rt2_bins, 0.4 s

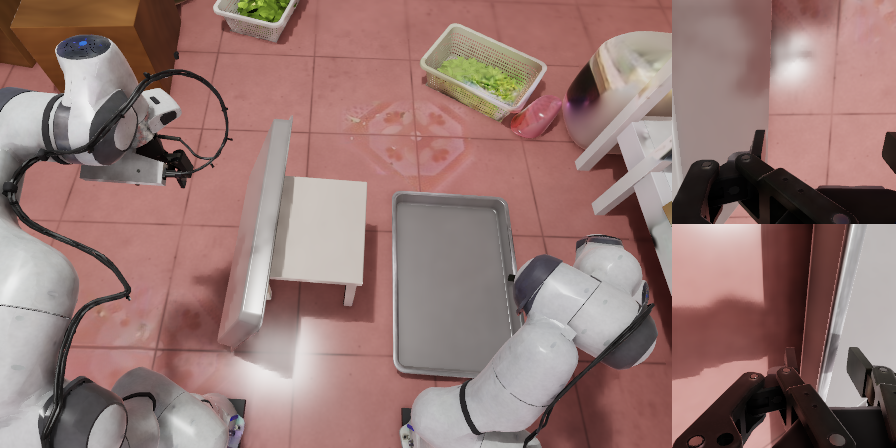R 440 -572 43, 35 53 -77, 0 82 57, 44. L 436 364 506, -3 2 -100, -1 100 2, 88. Camera -11 -3 1259, 45 0 -89, 5 -100 3

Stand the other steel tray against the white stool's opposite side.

0 128 128 128 128 128 128 128 125 137 131 125 125 128 0
